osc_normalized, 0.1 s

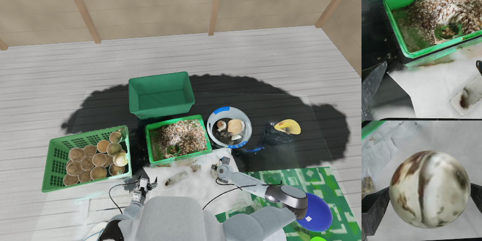R 393 -298 139, 30 -8 -95, -29 -96 -1, 88. L 309 207 235, 82 -13 -56, -15 -99 2, 101. Camera 68 -21 1469, 48 2 -88, 3 -100 0

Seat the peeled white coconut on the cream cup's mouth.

[0.002, 0.000, -0.034, 0.000, 0.000, 0.000, -0.55, 0.000, 0.000, 0.000, 0.000, 0.000, 0.000, -1.00]
